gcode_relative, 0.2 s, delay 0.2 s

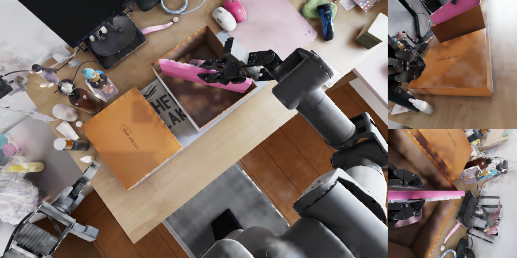R 452 -304 160, 59 48 -65, 62 -78 -1, 26. L 416 172 152, 39 -63 -67, 13 76 -63, 0. Camera 242 -98 898, 10 -8 -99, -62 -79 0

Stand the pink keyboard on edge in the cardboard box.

T1 G91 G1 X-0.2 Y0.8 Z-12.9 A0.0 B0.1 C0.0 S0.0
